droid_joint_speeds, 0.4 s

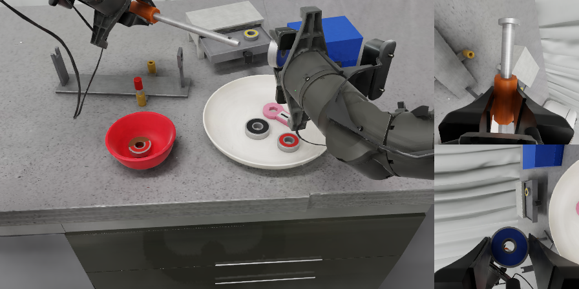R joints 40 71 -32 54 -37 51, 342 -139 165, 97 20 -17, -17 1 -98, 48. L joints -18 111 -106 -21 46 -62, 501 69 149, 56 -43 -70, 56 -42 71, 24. Camera -133 -34 480, 69 -1 -72, -4 -100 -2

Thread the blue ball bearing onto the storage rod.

[0.17, 0.18, -0.11, 0.14, -0.22, 0.11, 0.97, 0.00, 0.00, 0.00, 0.00, 0.00, 0.00, 1.00]
